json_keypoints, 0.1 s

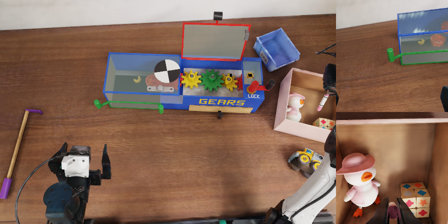R 370 -462 132, 5 0 -100, -35 -94 -2, 10. L 225 241 170, 96 -3 -29, -7 -99 -13, 99. Camera 28 23 885, 37 -1 -93, -5 -100 -1
{"right": {"points": [364.2, -462.1, 251.8, 375.3, -448.3, 132.2, 364.9, -476.1, 131.7]}, "left": {"points": [110.1, 244.2, 205.1, 220.9, 181.9, 162.7, 228.8, 299.8, 177.7]}}

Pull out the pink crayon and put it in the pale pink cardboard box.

{"right": {"points": [369.7, -456.0, 217.8, 371.6, -446.6, 97.7, 365.0, -465.5, 97.8]}, "left": {"points": [110.1, 244.2, 205.3, 220.9, 182.0, 163.0, 228.9, 299.9, 178.0]}}
